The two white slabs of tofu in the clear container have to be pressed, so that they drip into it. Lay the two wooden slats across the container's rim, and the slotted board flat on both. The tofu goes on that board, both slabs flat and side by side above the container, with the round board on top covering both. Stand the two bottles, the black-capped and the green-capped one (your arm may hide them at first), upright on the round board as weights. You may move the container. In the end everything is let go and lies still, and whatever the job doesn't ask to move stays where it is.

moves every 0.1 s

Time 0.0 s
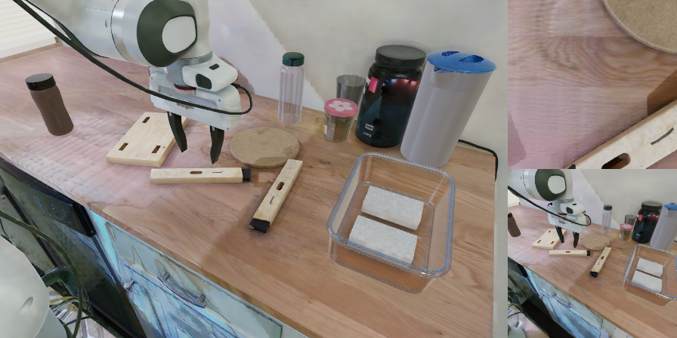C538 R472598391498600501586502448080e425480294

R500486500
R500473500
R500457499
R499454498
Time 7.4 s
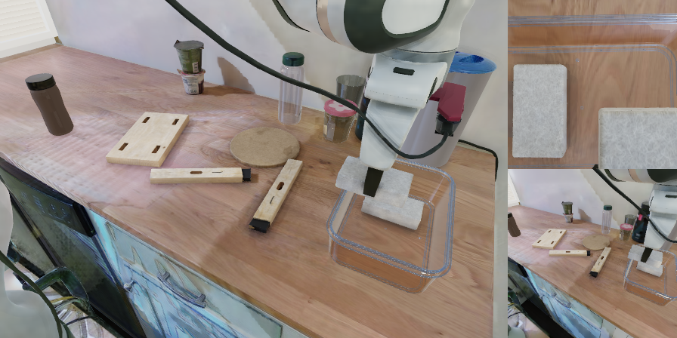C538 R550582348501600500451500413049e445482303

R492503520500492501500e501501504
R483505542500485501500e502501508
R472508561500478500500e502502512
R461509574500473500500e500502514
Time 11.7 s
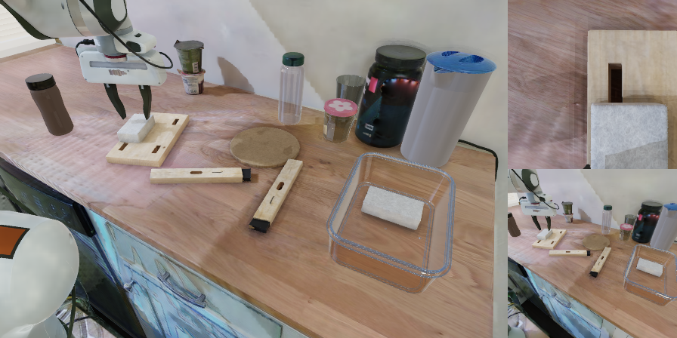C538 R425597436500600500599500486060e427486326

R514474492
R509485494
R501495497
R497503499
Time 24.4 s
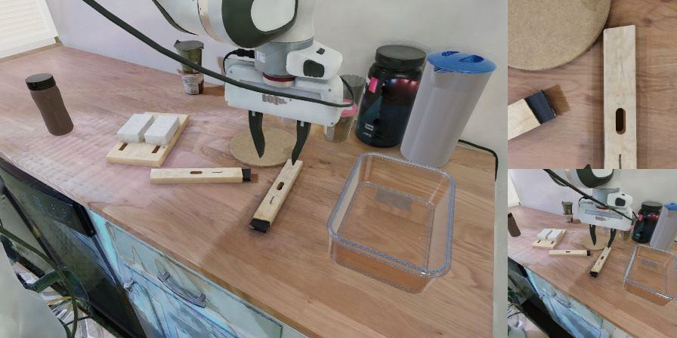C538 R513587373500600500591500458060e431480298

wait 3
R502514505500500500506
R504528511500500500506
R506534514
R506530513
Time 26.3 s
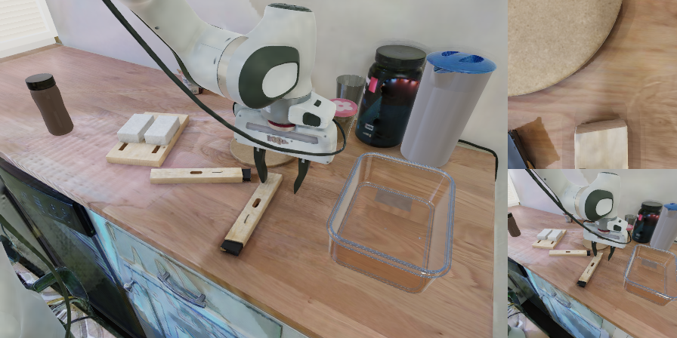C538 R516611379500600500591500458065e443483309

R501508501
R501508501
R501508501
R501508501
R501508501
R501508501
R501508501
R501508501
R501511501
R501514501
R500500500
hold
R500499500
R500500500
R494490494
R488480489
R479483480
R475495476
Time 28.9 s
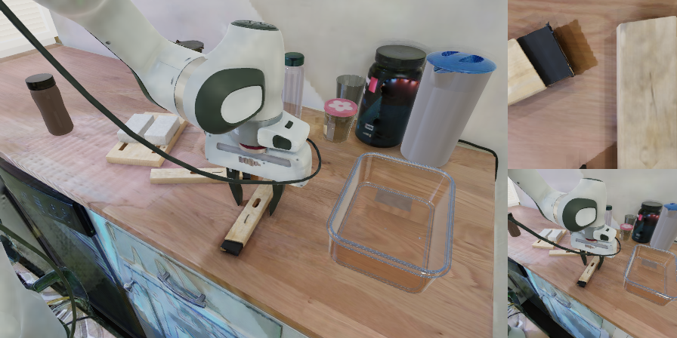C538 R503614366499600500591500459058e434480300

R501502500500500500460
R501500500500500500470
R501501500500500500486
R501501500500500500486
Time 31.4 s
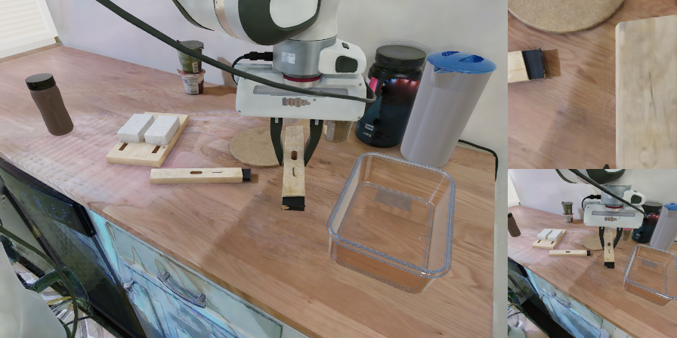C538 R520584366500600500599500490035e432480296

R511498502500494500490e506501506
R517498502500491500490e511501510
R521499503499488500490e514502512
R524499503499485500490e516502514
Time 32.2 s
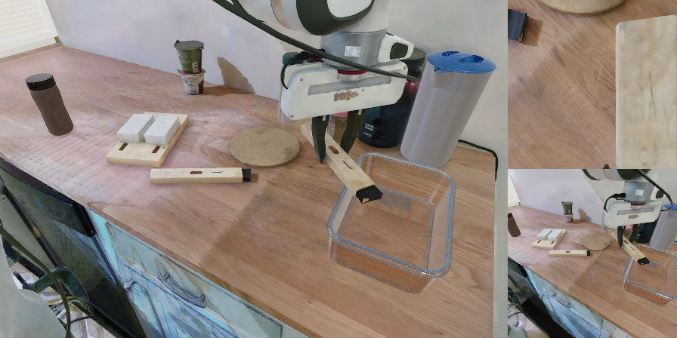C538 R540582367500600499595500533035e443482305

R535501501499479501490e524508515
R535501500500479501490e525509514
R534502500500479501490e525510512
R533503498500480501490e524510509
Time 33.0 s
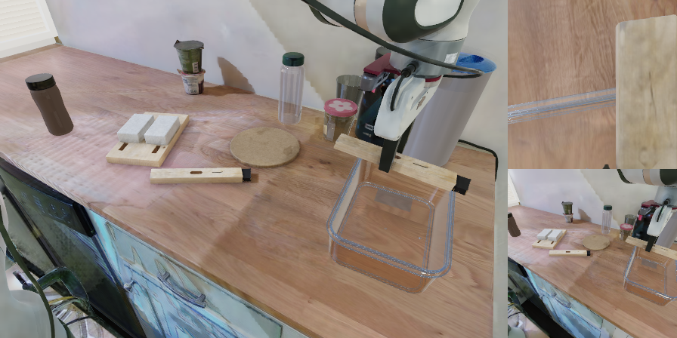C538 R566585365500600499560500580035e461490312

R521504497501487501490e517510504
R517504498500490501490e514508503
R512503498500493500490e510506502
R507502499500496500490e506504501
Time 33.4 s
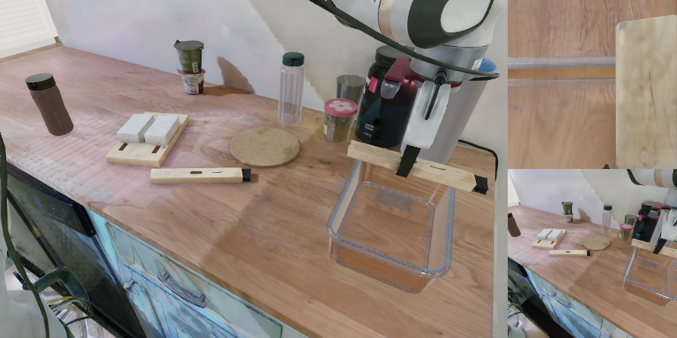C538 R572586364499600500549500587035e466493313

R503501500e503502501
R502501501
R502501500
R502501500
R501501500
hold
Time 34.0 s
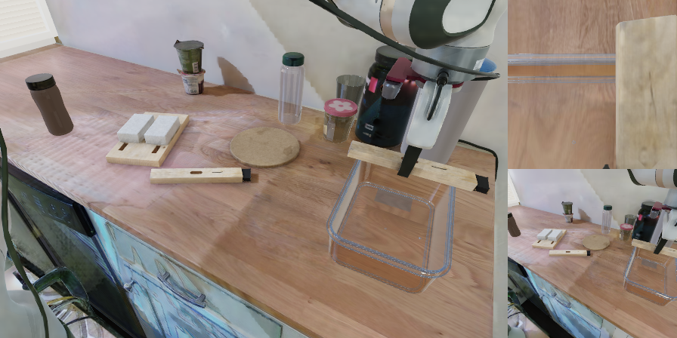C538 R572586364500600500548500588035e467493314

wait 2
R500510500
R500519501
R500521501
R500515501
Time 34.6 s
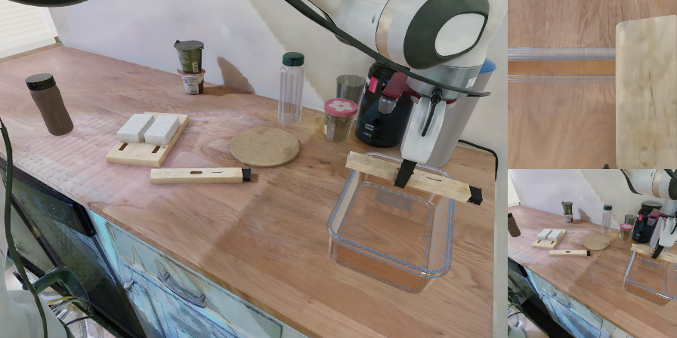C538 R572593364499600500548501588035e468494314

R499507500
R500507501
R500505501500500500522
R500502501500500500522
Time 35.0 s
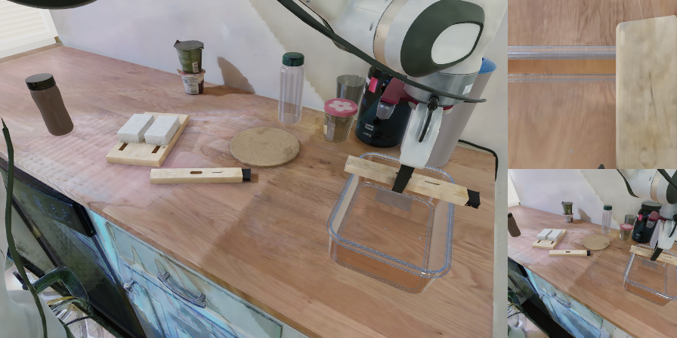C538 R572595364499600500548501588048e468495315

R500500500500500500514
hold
hold
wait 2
R500493500
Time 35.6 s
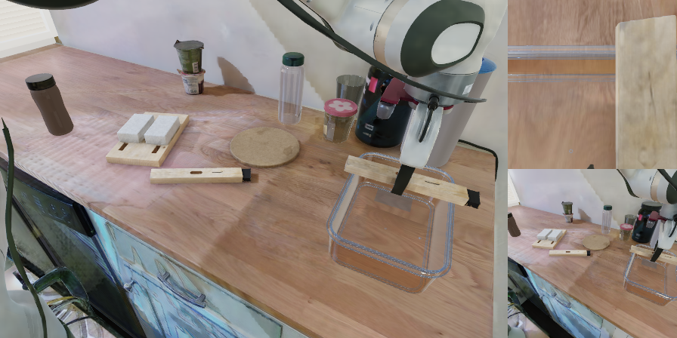C538 R572595365499600500548501588055e468494315

R500486500
R499475500
R499470500
R499481500
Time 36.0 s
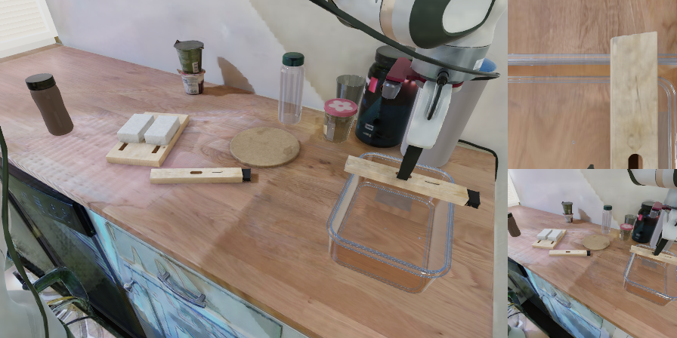C538 R572585365499600500548501588055e466493314

R499496500
R500505500
R502502501
hold
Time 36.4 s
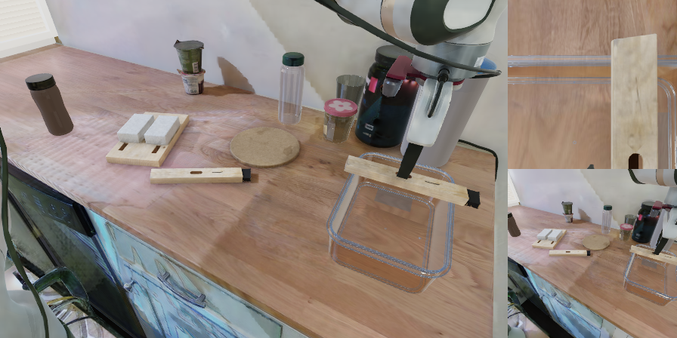C538 R572585365499600500548501588055e466493314

hold
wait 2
R493499506500499500500e495497500
R474497521500496500500e485492501
R445494539500491500500e469484500
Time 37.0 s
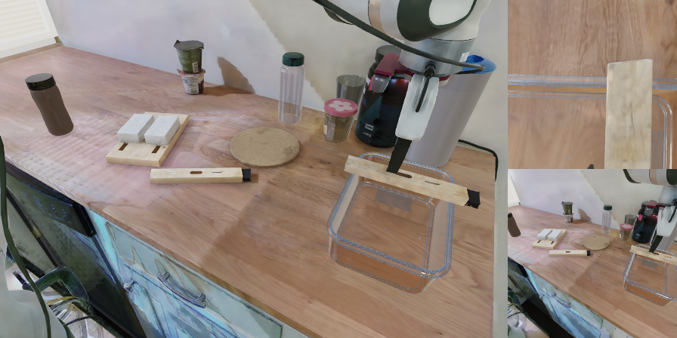C538 R565585371499600499543501590055e462491314

R419492551500488499500e455478496
R402494550500487499500e448477489
R392498541501485499500e447480480
R388502529501484499500e449483471
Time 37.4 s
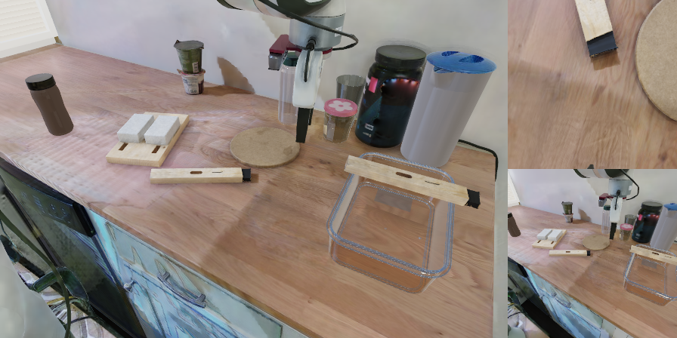C538 R522582392499600499522501598055e443483309

R390506515501485499500e454487464
R401509504500486499500e463492462
R418510496501488500500e474496464
R441509492501491500500e483499470
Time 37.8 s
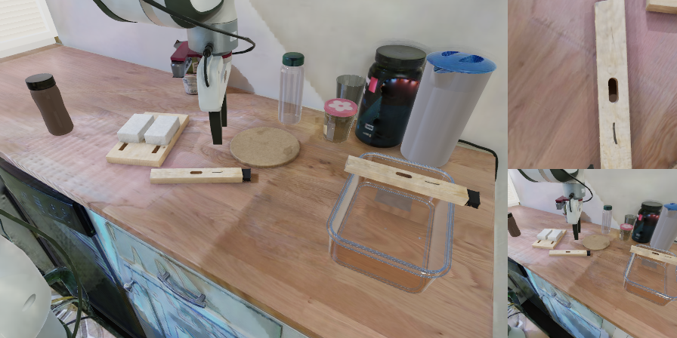C538 R482586394499600499502501600055e428480295

R467506493501495500500e491500481
R490502497e497500493
hold
R502500500
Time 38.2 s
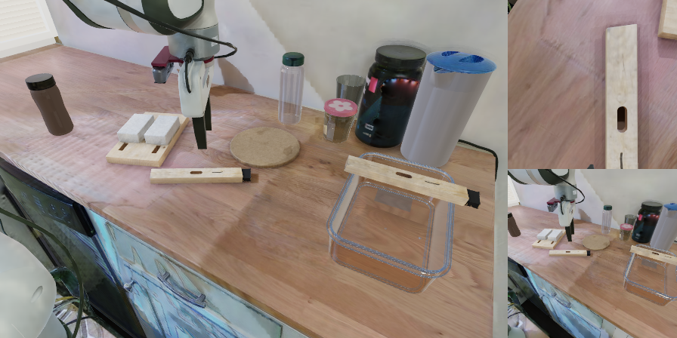C538 R476587392499600500499500600055e426480291

hold
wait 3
R494514500500500500510
R488527500500500500510
R485536501500501500505
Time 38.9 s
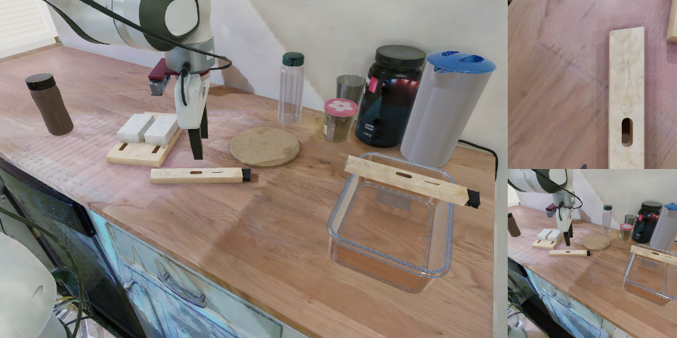C538 R473594392499600499499501600065e427480293

R491522501
R493520501
R491526500
R491526500
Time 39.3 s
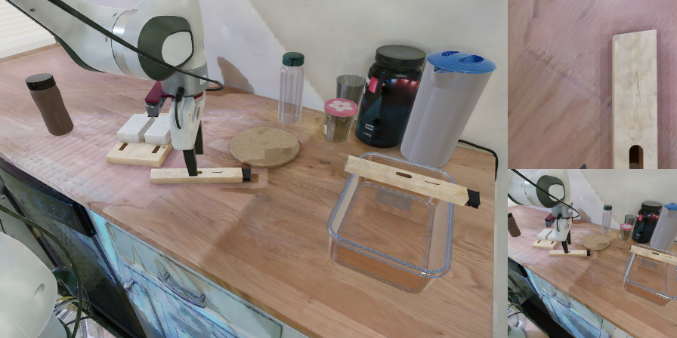C538 R469605392499600499499501600065e429480298

R496522501
R499518501
R499520500
R500517501
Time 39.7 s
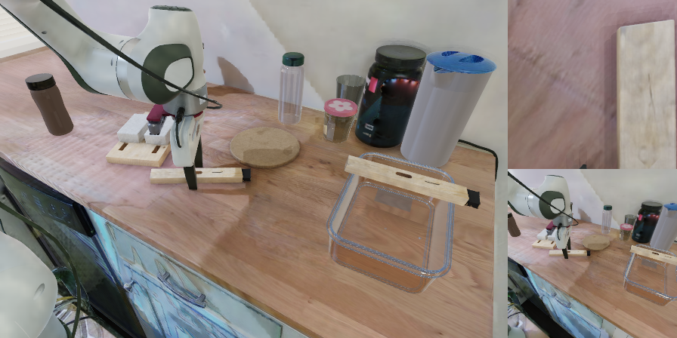C538 R469613392499600499499501600065e431480303

R500506501501500499460
R500501500500500499460
R500499499500500500470
R500498500500500500486
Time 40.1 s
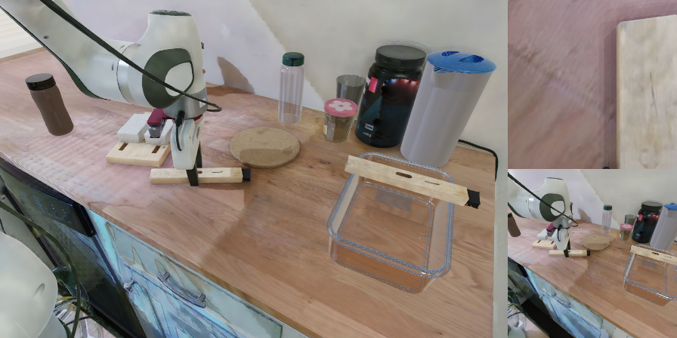C538 R469615392500600500499500600035e431481303

R500499500500500500486
R500499500500500500486
R500486499
R501473499
R506464495
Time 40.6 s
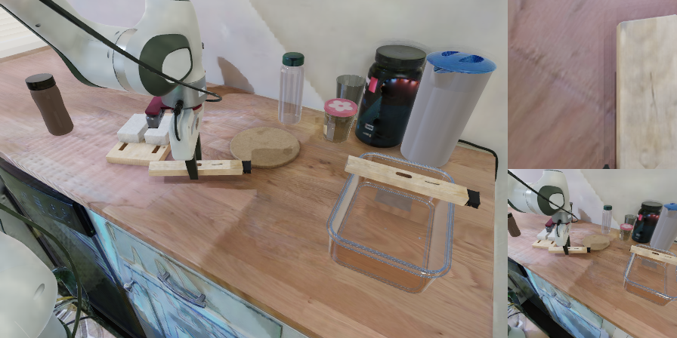C538 R469607392500600500499500600035e429480299

R510466493
R519467489
R524464486
R528461482
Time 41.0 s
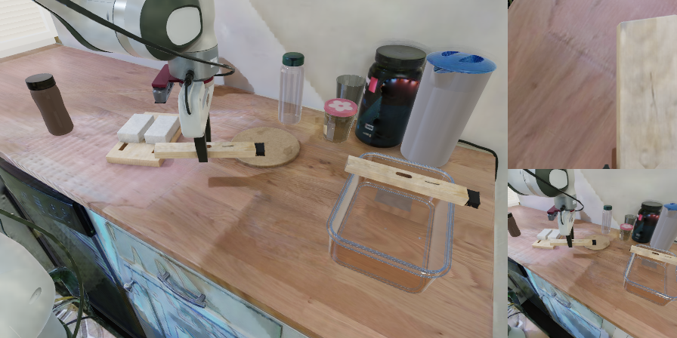C538 R478592387500600500499500600035e426480290

R529461482
R516478491
R504495498
R497505502
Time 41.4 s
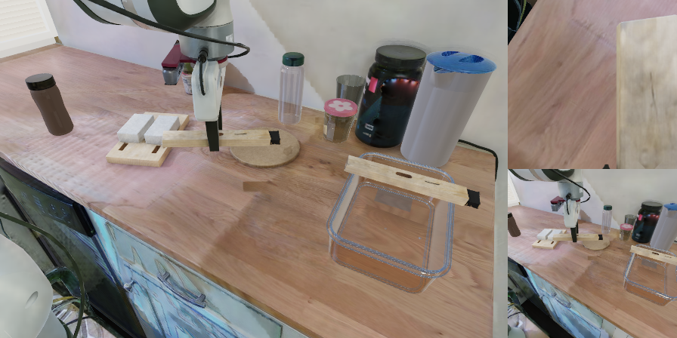C538 R483584383500600500499500600035e424480286

R500502502
hold
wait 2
R507500499500501500490e501500503
R524499497500504500490e504499510
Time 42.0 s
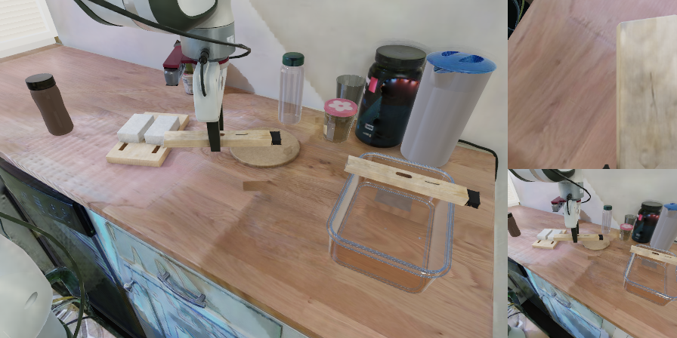C538 R486584383500600500501500600035e425480287

R548498492500509500490e508499519
R568498484499512500490e514499527
R580499475499514500490e520500529
R585500465500515501490e526502527
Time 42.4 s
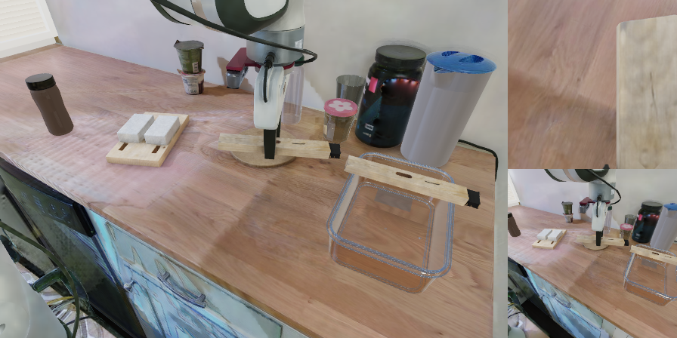C538 R516584374501600499521501598035e432480296

R587501455500515501490e531504523
R583503447500515501490e535506517
R573504445500514501490e534507511
R559504447501512501490e530507505
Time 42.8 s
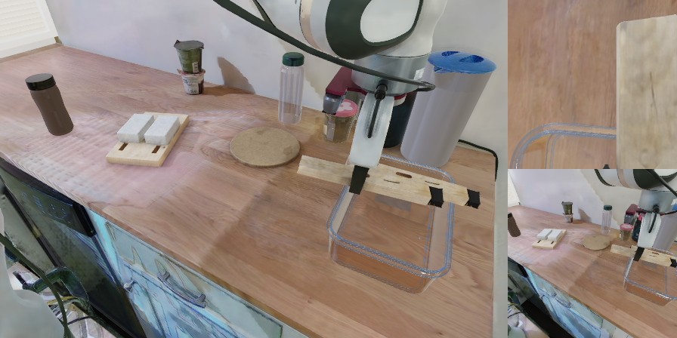C538 R550586350500600499543501590035e445483303

R543503457501509500490e522506501
R523501475501504500490e513504499
R506500494e505501499
R499499503
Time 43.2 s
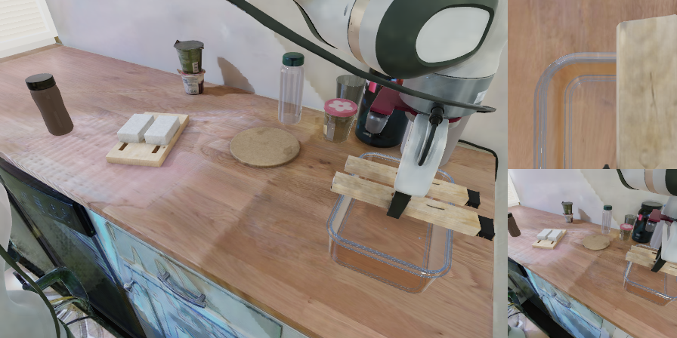C538 R559586340500600500548500588035e450484303

R499499502
hold
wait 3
R500509501
R500518501
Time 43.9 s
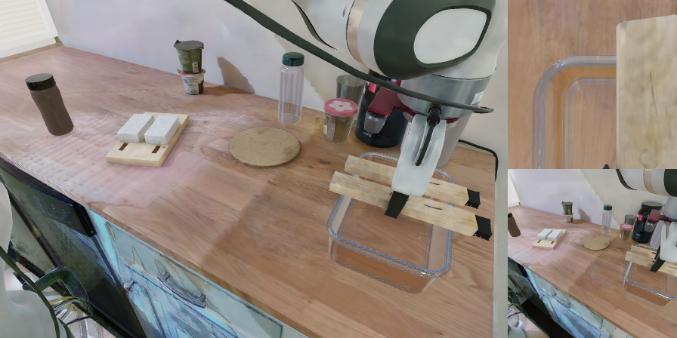C538 R559588341499600500548500588035e451484303

R501521500
R502516500
R501509500
R501508501
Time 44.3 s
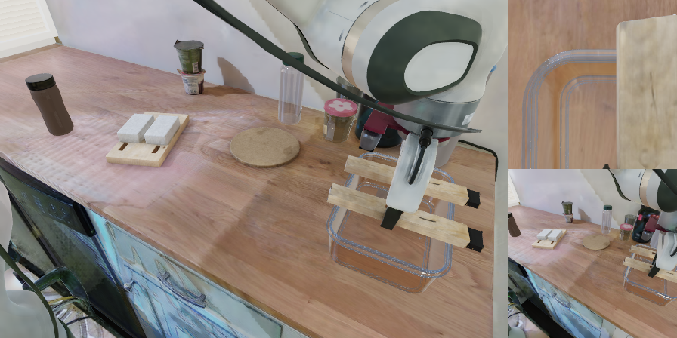C538 R559594340500600500548500588035e453485304

R501506501500500500522
R501503501500500500522
R501500500500501500514
hold
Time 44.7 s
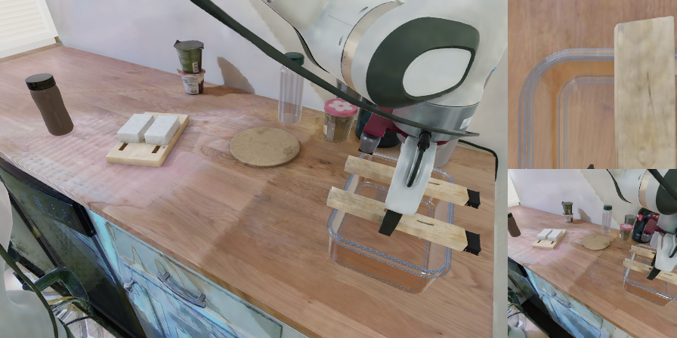C538 R559595341500600500548500588055e453485304

hold
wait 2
R501492500
R501483500
R499474500
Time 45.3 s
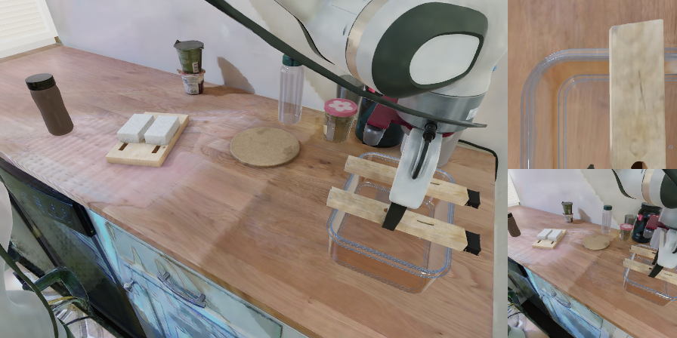C538 R559590341499600500548500588055e452485304

R498472499
R499472499
R499472499
R499483499
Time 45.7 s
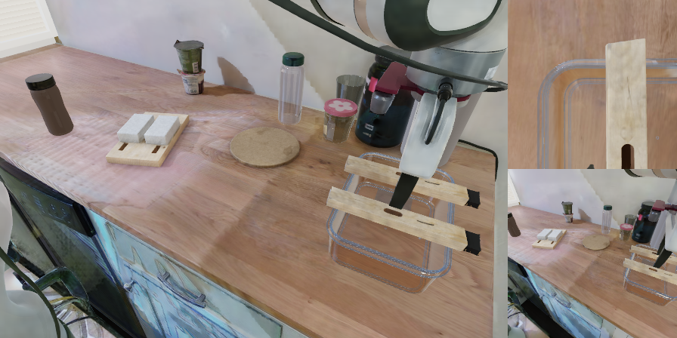C538 R559579341499600500548500588055e449484303

R499495499
R500503499
R501502500
hold
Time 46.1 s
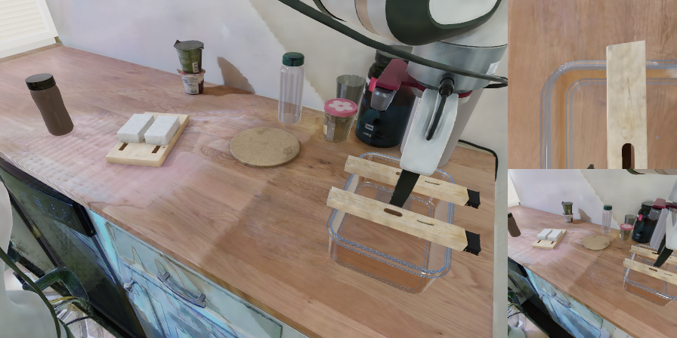C538 R559579341499600500548500587055e449484303

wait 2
R500501507500497499500e500500501
R501504526500488498500e503502506
R500507552501478496500e507504512
R498511576502470494500e511506519
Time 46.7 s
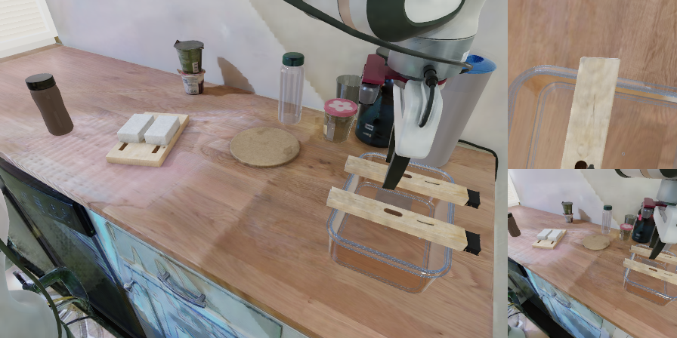C538 R559580357504600501525498597055e450484306

R491513592502463492500e511508524
R481514603502459492500e509509528
R469515610503457491500e507511531
R460514609503457491500e504511533
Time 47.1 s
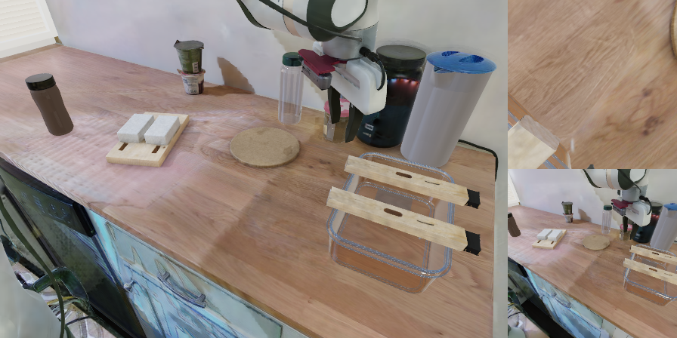C538 R547586402514598511461495592055e453488318

R452513601503459491500e500511532
R448511589503462492500e497511529
R451510573503468493500e496510524
R461508553502477495500e496508518
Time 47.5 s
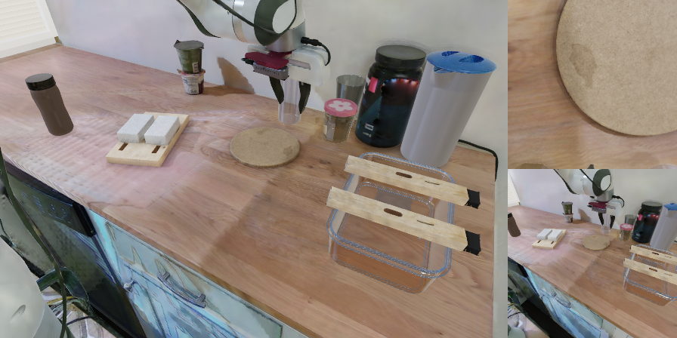C538 R524591439516596523419499559055e451492329

R478504530501487497500e498505511
R495501509501496498500e499502504
R503500499
R502500498
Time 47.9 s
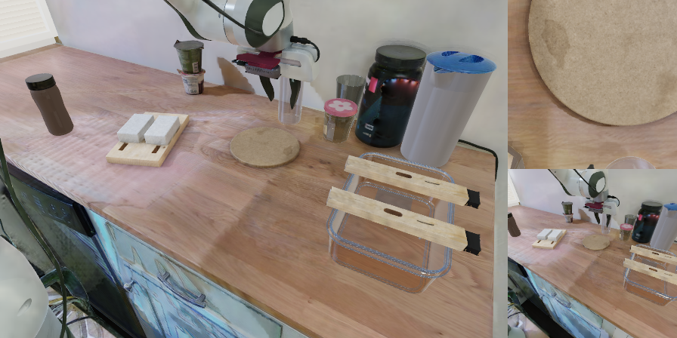C538 R521592444516595526415500553055e451493331

hold
hold
hold
hold
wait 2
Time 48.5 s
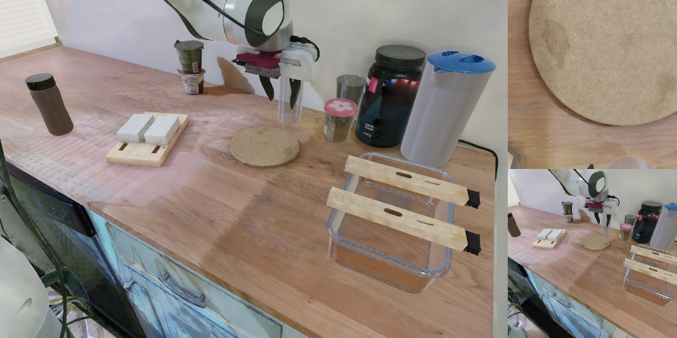C538 R521591444516595526415501553055e451493332

R501515502499500501525
R503530504498501502525
R504529506499501501511
R505525507500501500500
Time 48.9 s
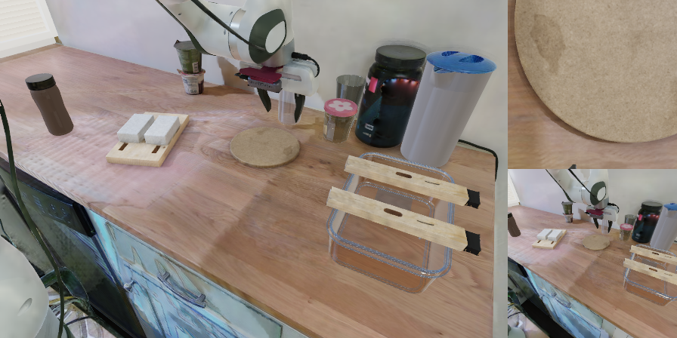C538 R522602445515596523415500553079e454497336

R503523504499501501500
R503527504
R504525506
R502516504
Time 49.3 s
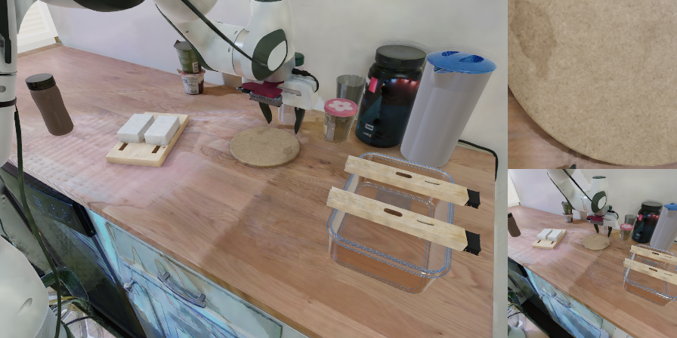C538 R523612446514596522416500554079e456501340

R501511503
R498506498
R495503493
R490500486
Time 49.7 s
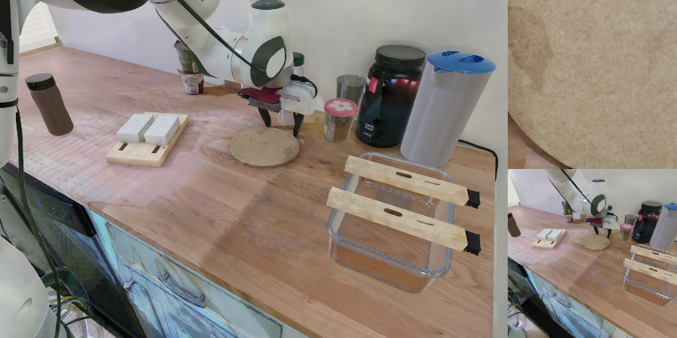C538 R521614444514596522416500554079e456501340

R487499483499500500500
R483500477498501501500
R480500473
R479500471498502501500
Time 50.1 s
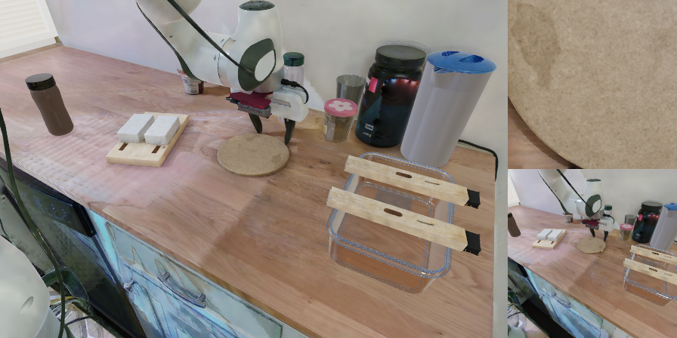C538 R514614434513597519416500555079e452495334

R479500471498502501500
R480500473498502502500
R480500471498502502500
R480500471498502502500
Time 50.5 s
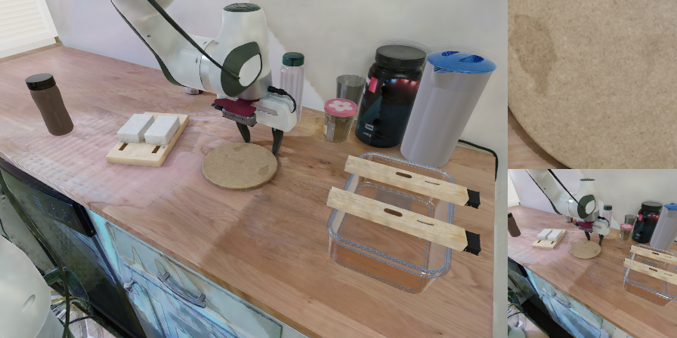C538 R506614422511598516418500557079e447489326

R479500472497502502500
R480500472497502502500
R480499472497502502500
R480500471497502502500
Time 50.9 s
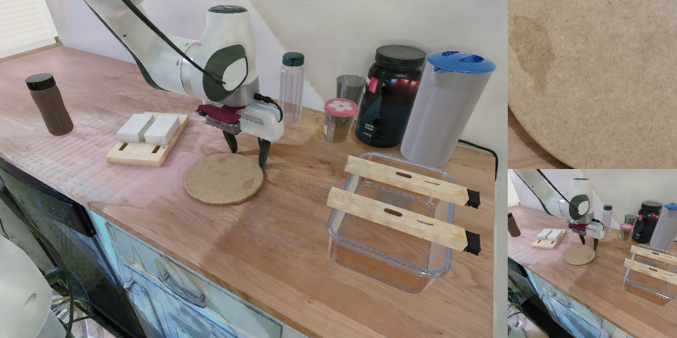C538 R497614410508599511419500559079e442485319

R480500472497502502500
R480500472497502502500
R479500471497502502500
R480500472497502502500
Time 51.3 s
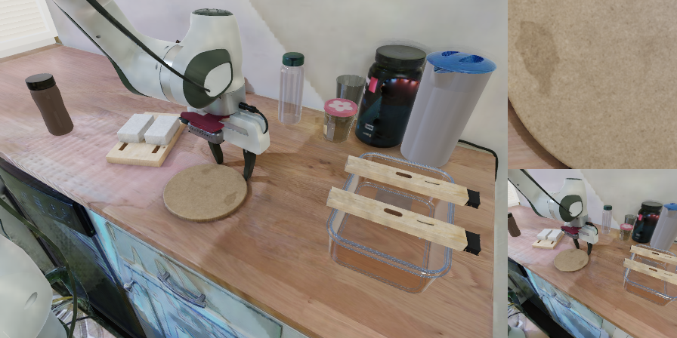C538 R488614398505600506421500561079e437482310

R479499473498501501500
R479500472498501501500
R479500472498501502500
R480499472498501502500
